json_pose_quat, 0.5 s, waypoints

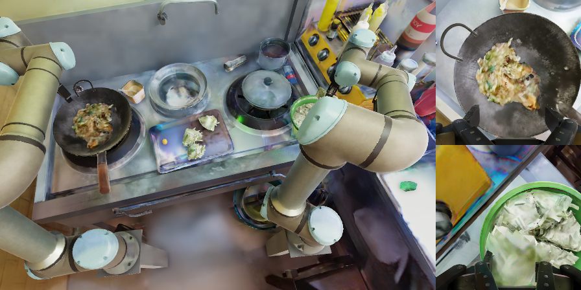R 536 -558 191, 1 0 -100, -79 62 -1, 50. L 577 549 291, 0 -1 -100, -64 -77 0, 87. Camera -105 -26 1051, 47 -3 -88, -9 -100 -2
{"right": {"position": [0.536, -0.558, 0.191], "rotation": [0.003, -0.438, 0.899, -0.003], "gripper": 0.050}, "left": {"position": [0.577, 0.549, 0.291], "rotation": [0.002, 0.941, -0.338, 0.002], "gripper": 0.087}}

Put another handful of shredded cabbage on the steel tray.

{"right": {"position": [0.537, -0.527, 0.200], "rotation": [0.003, -0.427, 0.904, -0.003], "gripper": 0.011}, "left": {"rotation": [0.002, 0.941, -0.337, 0.001]}}
